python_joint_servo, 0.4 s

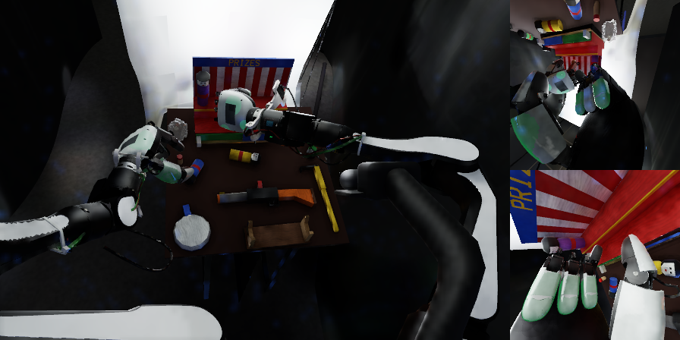R joints -13 -85 74 -54 -6 -76, 570 2 132, 27 -12 -96, -37 -93 1, 41, tips 45 105 69, 47 39 74, 21 76 6, 35 73 -11, 48 72 -25. L joints 48 -31 37 135 43 -137, 407 167 159, 22 -93 -28, 97 24 -2, 51, tips 30 -108 74, 31 -31 78, 20 -73 13, 36 -71 1, 49 -73 -16. Camera -34 159 800, 52 -20 -83, -16 -98 13
right.servo_j([-0.225, -1.488, 1.300, -0.939, -0.113, -1.319])
right.gripper.move(0.041)
right.move_thumb(0.045, 0.105, 0.069)
right.move_index(0.047, 0.039, 0.074)
right.move_middle(0.021, 0.076, 0.006)
right.move_ring(0.035, 0.073, -0.011)
right.move_little(0.048, 0.072, -0.025)
left.servo_j([0.838, -0.549, 0.646, 2.363, 0.751, -2.392])
left.gripper.move(0.051)
left.move_thumb(0.030, -0.108, 0.074)
left.move_index(0.031, -0.031, 0.078)
left.move_middle(0.020, -0.073, 0.013)
left.move_ring(0.036, -0.071, 0.001)
left.move_little(0.049, -0.073, -0.016)

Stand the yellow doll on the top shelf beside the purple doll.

right.servo_j([-0.152, -1.620, 1.284, -1.159, -0.662, -0.636])
right.gripper.move(0.048)
left.gripper.move(0.057)
left.move_thumb(0.031, -0.108, 0.074)
left.move_index(0.031, -0.032, 0.078)
